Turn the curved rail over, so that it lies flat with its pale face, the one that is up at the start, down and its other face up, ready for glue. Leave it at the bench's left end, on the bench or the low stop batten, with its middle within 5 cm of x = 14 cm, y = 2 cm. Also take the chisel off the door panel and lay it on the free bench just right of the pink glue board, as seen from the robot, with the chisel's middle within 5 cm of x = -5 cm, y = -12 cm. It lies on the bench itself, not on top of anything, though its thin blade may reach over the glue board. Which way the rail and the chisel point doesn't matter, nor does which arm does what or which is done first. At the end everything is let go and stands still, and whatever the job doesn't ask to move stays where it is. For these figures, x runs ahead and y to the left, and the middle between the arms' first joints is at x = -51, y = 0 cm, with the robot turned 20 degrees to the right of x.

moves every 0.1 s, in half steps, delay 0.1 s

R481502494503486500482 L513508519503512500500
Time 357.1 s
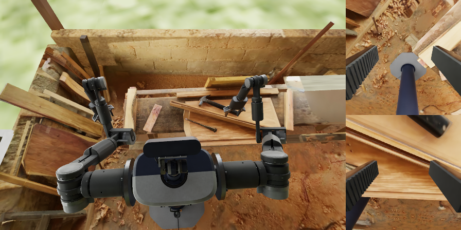C563 R594790395497600493600503505073e621756344 L389775385499600492572507569075e412750345

R461500490504470498482 L526514543506522500500
R444500486506456500486 L542524568507534498500
R431500483507448501500 L553530585508546497500
R428500480507446498500e493492508 L558534589508550497500e478494510
R425500480507444498500e494488513 L560534593507550498500e464488517
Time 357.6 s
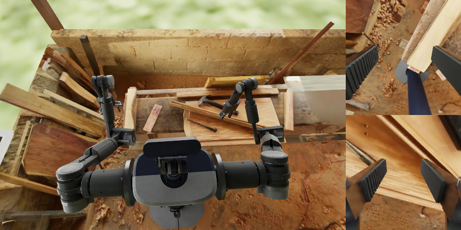C563 R579791390499600497590502545053e618756344 L401782403501600498593500538075e412749346

R428502480506444500500 L551532588503548503500
R426502482503446500500 L548528583500546503500
R426500482501446498500 L538520564500534500500
R426498482500446500500 L525512545502520501500e470474522
R442498487500458500500e488478524 L513504525502510501500e466486513
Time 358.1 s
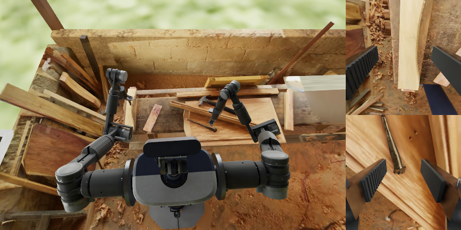C563 R560792384500600499554500584053e614754347 L413790422501600499600499502075e407744352

R457498492500472500500e496476523 L493498508
R481498497501486498500 L496498505
R497496503 L502498504
R500496506 L502498504
R500498506 L502498504
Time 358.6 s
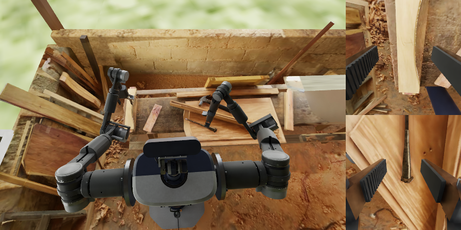C563 R554792382500600499543500590053e612752350 L412790422500600499600500501075e404742353

R500498503
hold
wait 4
R503524505500498500489 L503528505501498498491
R505550510499498502489 L505556512503498497491
R506556502497500500492 L503564505500500497493
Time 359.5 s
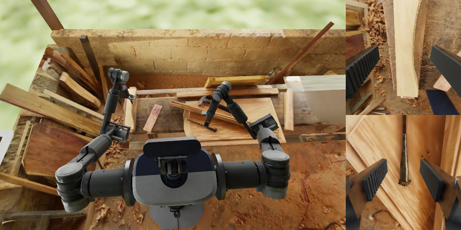C563 R554796384499600500542500591042e613752349 L414795425501600501600499502066e403744352

R506554500 L500560500e475520486
R503548497e522504487 L500554500e471518488
R502544494e522502490 L493550499
R506524500 L497528497
R504508498 L498508496
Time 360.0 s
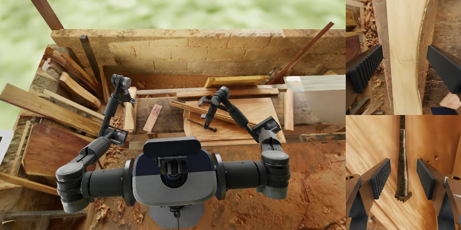C563 R554807384499600500542501591041e617755346 L414807425502600500600498502065e400747349

hold
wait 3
R500506500503500500500 L499506502503500500500
R498512499 L499512502
R498510496500502500460 L497510497500500500465
R500504497500502500460 L498502499500500500465
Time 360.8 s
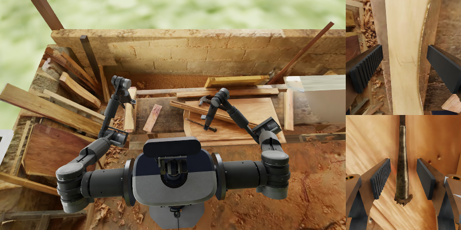C563 R554809384500600500542500591029e618755345 L413809425502600502600498502054e400749348

R500500500500500500472 L500500500500500500476
R500500500500500500483 L500502500500500500489
R500500500500500500483 L500500500500500500489
R500500500500500500483 L500500500500500500489
R500468500 L500472500
R500438500 L500442500
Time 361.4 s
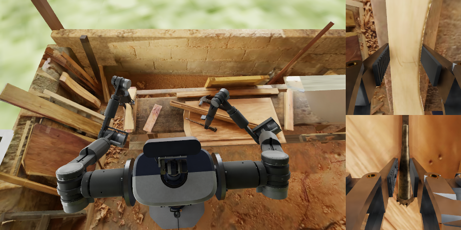C563 R555808383501600499542500591018e617753347 L413807424501600501600499501042e399747350

R484418510502488501490e487454549 L504424501497488497490e488462529
R469408515502478501490e475442563 L509418502491476495490e492448538
R441434529503458500490 L505424504488468492490
R415464535503440500490 L511436502485462490490
R409480533501438498490 L516448500485460490490
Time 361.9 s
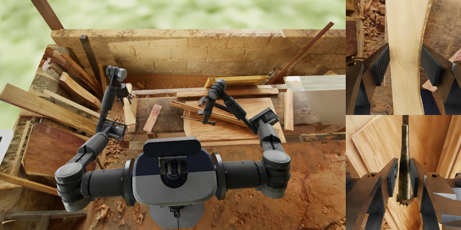C563 R544791387500600500513500599018e609743358 L414789424507599492596495526042e399736357

R406488533500436500490 L516452500485460490490
R407490531502436501490 L515454497484460489490e495450525
R409492530502438501490 L514456499482460490490e489452522
R409492530503438503490 L508458499484460491490
R409494530505438504490 L510456498484458491490
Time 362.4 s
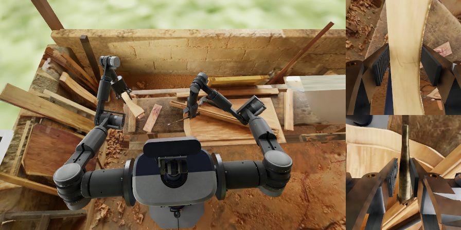C563 R520789396498600501452498588018e591732366 L418778423522596482578494563042e400724362

R409496530505438504490 L514456499484460489490
R410498528506438505490 L514456499485460490490
R408500527505440507490 L510466498487466491490
R410500528505440507490 L511472499490474494490e480488504
R411512527505442507490 L506484500494486498490e477496502
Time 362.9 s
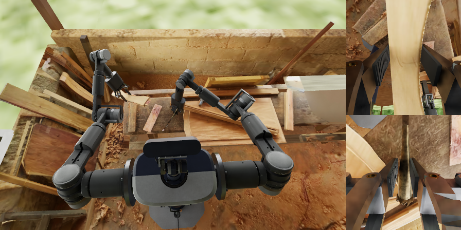C563 R496790405491600503411491544018e576724368 L423768422537590479551500586042e400718365

R415524525506444508490 L493498502
R446552514503464505490
R474574506502486501490
R491576498
R497566495
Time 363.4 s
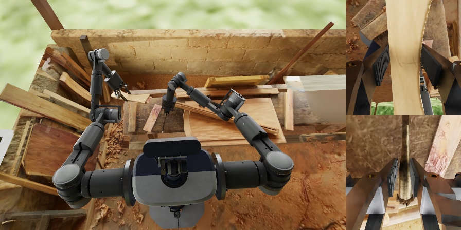C563 R484803410486599503402486517018e565723366 L422768422537591479550500587042e397717365

R500548497 Le480502499
R501534496 Le477504499
R500516497 L493502499
R500504497
L504500498
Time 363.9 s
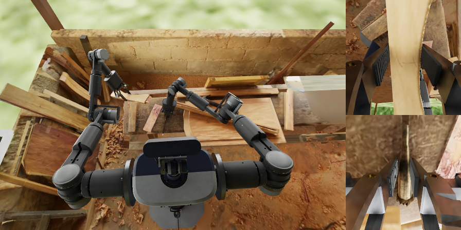C563 R484811409486599503402486517018e564726364 L421768422536591479550500587042e395718365

hold
hold
hold
hold
hold
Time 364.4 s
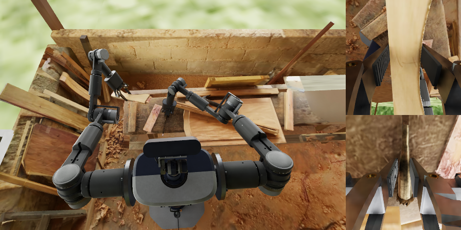C563 R484811409486599503402486517018e564726364 L422767422537591479550500587042e395718365

hold
R500500500500500500519
R500500500500500500519
R500500500500500500517
R500500500500500500506
hold
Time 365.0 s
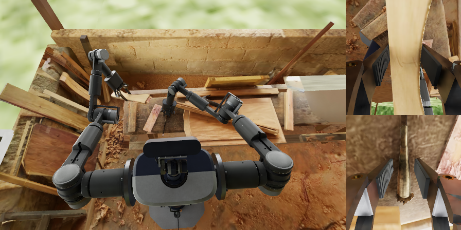C563 R483811409486599503402486517034e564726364 L422767422537591479550500587042e395718365

hold
hold
R500466500499500502524
R498432499499500502524
R488400495507506516517
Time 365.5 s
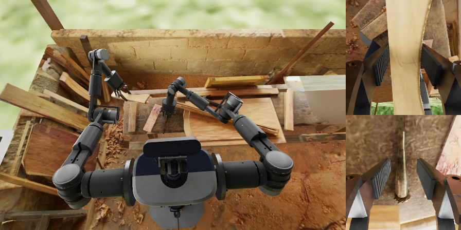C563 R483805408486599502402486516053e568727365 L422767422537591479550500587042e395718365

R480382486512512529505
R482378482516514537500
R483384477515518541500
R482386474516518543500
R481384473516518543500
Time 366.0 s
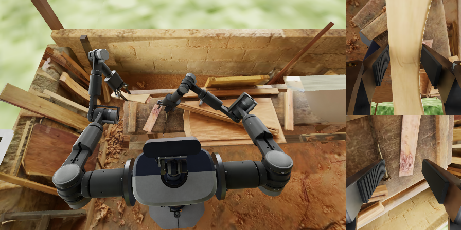C563 R476771402454587519417451527056e584731366 L422767422537591479550500587042e395718365

R481382473516518543500
R479382472516518543500
R462408483516516540500
R444434497517512538500
R437484512511506528500
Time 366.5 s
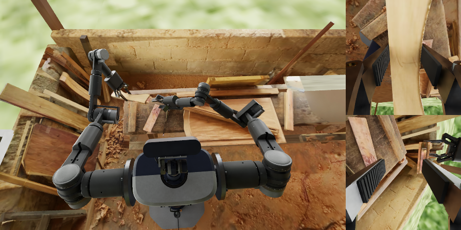C563 R467744399430559540448419528056e592740362 L422767422537591479550500587042e395718365

R434524525506502518500e488530477
R433540532505500515500e486526480
R436540535507500514500
R445538527505500510500
R452532522503500508500
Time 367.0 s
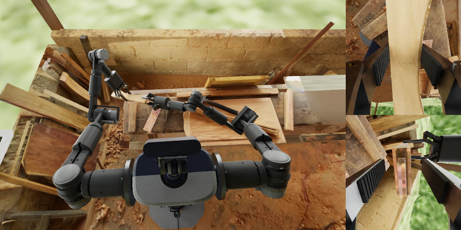C563 R449750407422544544462410522056e589748356 L422767422537591479550500587042e395718365

R475518510
R493508499
hold
hold
hold
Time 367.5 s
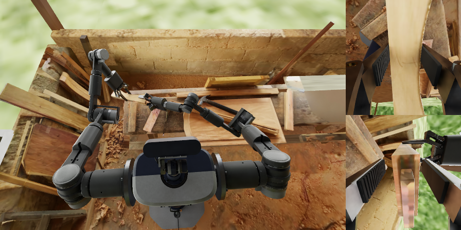C563 R446753409421542545464409522056e586750354 L422767422537591479550500587042e395718365

hold
R499496502500500500486
R497492500500500500486
R499494502500500500460
R499498502500500500460
R500500500502500501471
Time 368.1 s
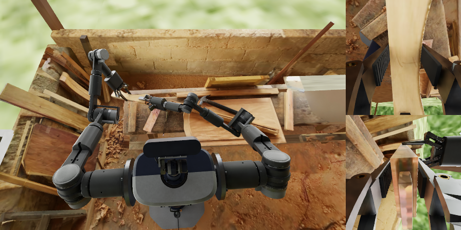C563 R446753408421543545463410521021e585750354 L422767422537591479550500587042e395718365

R500498500499500502480
R502500501500500500480
R500498503500500500480
L500500500500502500515
L500500500500500500515
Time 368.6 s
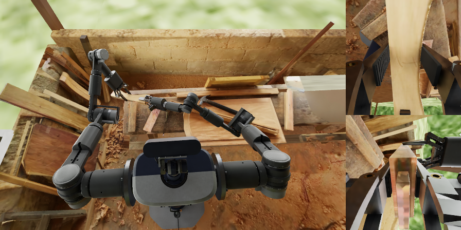C563 R446753408421543544463410521021e585750354 L422767422536591479550500586043e395718365

L500498500500500500512
hold
hold
hold
hold
L490478505500500500520
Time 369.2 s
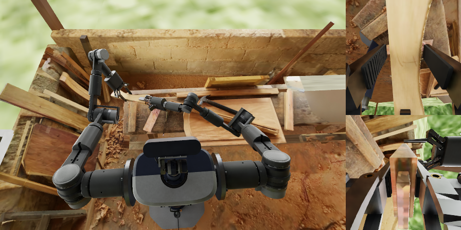C563 R446753408421543544463410522021e585750353 L422767422536591479550500586054e394716365

L481456510500500500520
R500500500485508508490 L480448514501500498514
R500500500472516518490 L481452513
R498500496452526528490 L488474508
R498502496435534536490e462538455 L496492505e483494501
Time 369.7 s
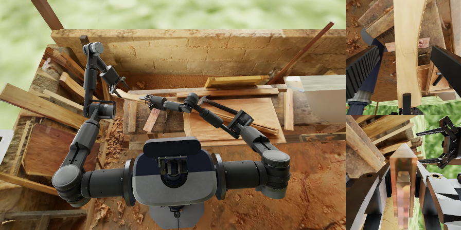C563 R446753409422543545478413545021e581754349 L418757424537590479550499586073e392708367

R495500496429536542490e459538449 Le483500498
R497502497427538543490 L494502498
R498502496425540541490
R497500495425540544490
R494498495424538546490e457518452
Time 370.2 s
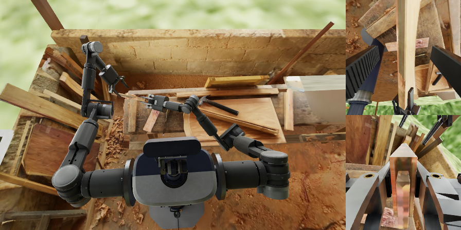C563 R446753409422543545532466588021e568763334 L418757424537590479550499586073e390708367

R497504495423538544490e465510464
R500498500428540541490
R497498497427540543490
R495500493424540546490e454502455
R494498495424540546490e465498467 Le487498500
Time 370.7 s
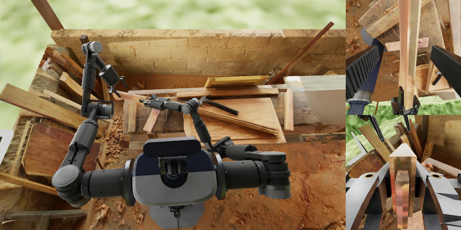C563 R446753409421542545562549562021e554765321 L418757424537590479551499586073e390708367

R498500499428538541490 Le486498498
R497498497427538543490 L496500499
R495496496431536541490e497500497
R500500497440532533490e511502509
R501500498459522523490
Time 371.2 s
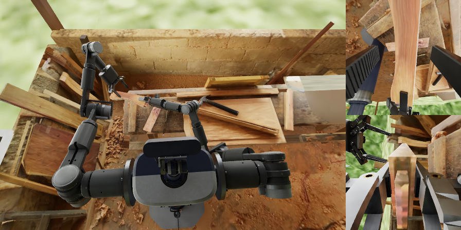C563 R446752409421543545543590491021e548764315 L418757424537590479551500586073e388707367

R500500500474512515490
R498500499487506510490e508502507
Re512504508
hold
hold
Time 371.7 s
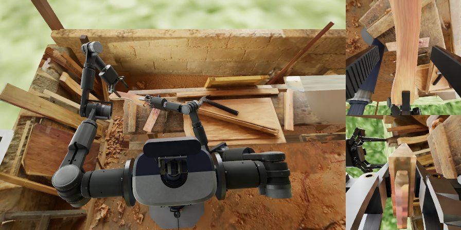C563 R446753409421542545537591479021e549765315 L418757424537590479551500586073e388708367

hold
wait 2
L513522498499498502486
L524542494499498502486
Re535504533 L530550489499498502490
Re547506543 L528548489
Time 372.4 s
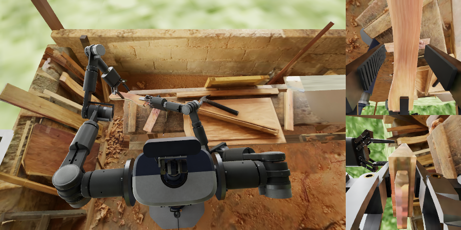C563 R445752408420541544535591478021e550765316 L421763423537591479549501587057e390712366

R505504504 L516528493500500500473
L505508497498500499472
L501500498500500500481
L500500500500500500489
L502500501500500500489
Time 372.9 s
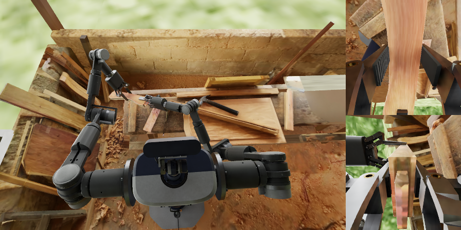C563 R446752409421542545537591479021e554765319 L423767422536591479549501587042e391717365

L500500500500500500489
R500500500500500500526
R500500500500500500526
R500498500500500500523
R500502500498500499508
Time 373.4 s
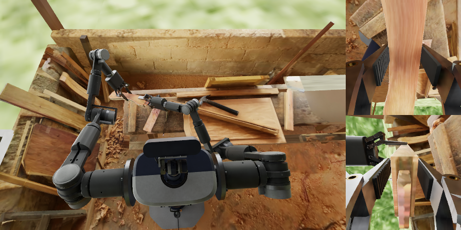C563 R446752409421542545536591479043e555766320 L423767422536591479549501587042e391717365

hold
hold
hold
R522490490500500500531
R541478477500500500531
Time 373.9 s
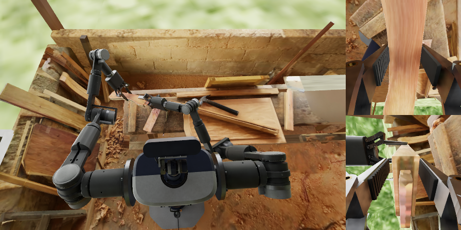C563 R447751407421542544536591479053e561764325 L423767422536591479549501587042e391717365

R563466467500500500522e564516526
R576462460500500500507e694480637
R566472472505500497500 L502510501506516502490
R565490492512500489500 L502522501509530505490
R546498508510500488500e640330638 L502532501510538506490e497496503
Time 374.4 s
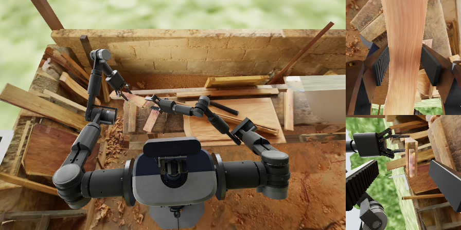C563 R460743396419541543532591474072e592755348 L423769422533592478558498581042e391717365

R530500520512500489500e544430543 L500536503515546507490
R505500507 L497538503515546507490
L500538503515544507490
L502536501515546507490
Re507482511 L502538501513546506490
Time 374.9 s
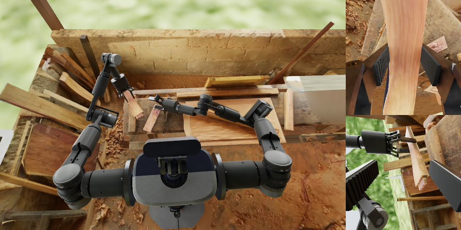C563 R463742398421542544536591479072e606737362 L423779424518596481588493547042e392719364

Re508476512 L502538501515544507490
L502538501515546507490
L502540501515546507490
L499538502515544507490
Re508476512 L500542503513546506490
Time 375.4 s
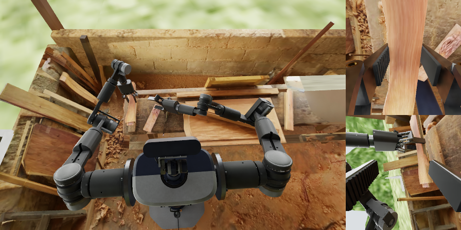C563 R463742398421542544537591479072e607735364 L424788425505599490600495503042e391727362

Re510474513 L500544500513546506490
L498554499512538505490
L498562499509530505490
L497554497505514504490
Re507476511 L498544496
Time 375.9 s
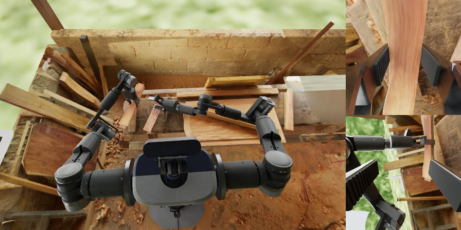C563 R463742398421542544537591480072e608732365 L424802425500600499596500472042e388735357

Re508474512 L500534497
L500526497
L498514499
hold
hold
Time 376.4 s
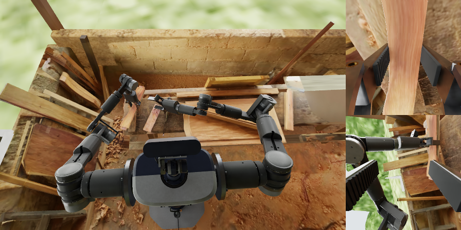C563 R463742398421542544537591480072e609730366 L424807425500600499596500472042e388737356

hold
hold
hold
hold
hold
L500500500500500500519
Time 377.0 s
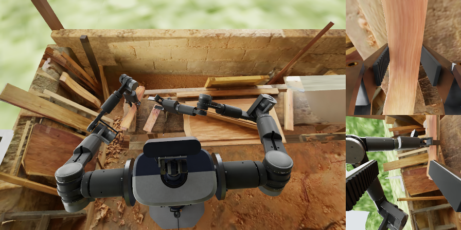C563 R463742398421542544537591479072e609729366 L424807425499600499596500472042e388737356

L500498500500500500519
L500500500500500500515
hold
hold
hold
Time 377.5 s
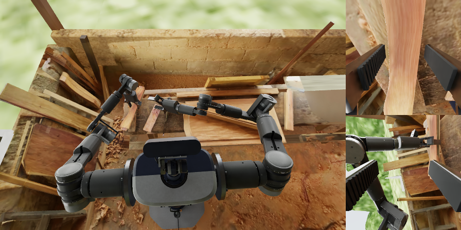C563 R463742398421542544537591479072e609729366 L424807425499600499596500472058e388737356

hold
L501474498500500500516
L500450500500500500516
L502424504501500498512
L500408503
L500424506
